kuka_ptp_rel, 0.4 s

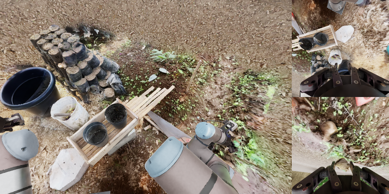R joints 37 -100 156 -187 -121 25, 224 -547 246, -7 -76 -64, 100 -1 -9, 54. L joints 103 -122 105 -97 -90 -10, 314 460 538, 41 10 -91, -38 92 -7, 40. Camera 4 -24 1112, 56 -6 -83, -12 -99 0

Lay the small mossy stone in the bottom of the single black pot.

R: PTP_REL {A1 0.09, A2 -3.39, A3 -1.35, A4 4.78, A5 -0.06, A6 0.08}
R: GRIP(13.6)
L: GRIP(39.9)
